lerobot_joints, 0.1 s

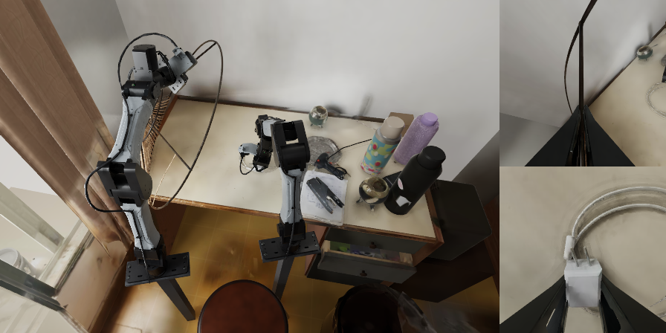R joints 2 113 75 -49 -9 -67, 365 -191 14, 5 16 -99, 93 -36 -1, 37. L joints -14 103 120 -34 22 45, 484 46 437, 77 -58 -26, -60 -52 -61, 6. Camera -388 -13 969, 62 -11 -78, -17 -98 0
{"right_j1.pos": 1.8, "right_j2.pos": 112.6, "right_j3.pos": 74.8, "right_j4.pos": -48.7, "right_j5.pos": -9.0, "right_j6.pos": -66.5, "right_grip.pos": 38, "left_j1.pos": -13.7, "left_j2.pos": 102.5, "left_j3.pos": 120.2, "left_j4.pos": -33.9, "left_j5.pos": 21.9, "left_j6.pos": 45.4, "left_grip.pos": 6}

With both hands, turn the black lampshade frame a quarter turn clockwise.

{"right_j1.pos": 1.8, "right_j2.pos": 112.5, "right_j3.pos": 75.0, "right_j4.pos": -48.5, "right_j5.pos": -8.8, "right_j6.pos": -65.9, "right_grip.pos": 33, "left_j1.pos": -13.4, "left_j2.pos": 102.5, "left_j3.pos": 119.6, "left_j4.pos": -33.5, "left_j5.pos": 22.8, "left_j6.pos": 45.7, "left_grip.pos": 0}
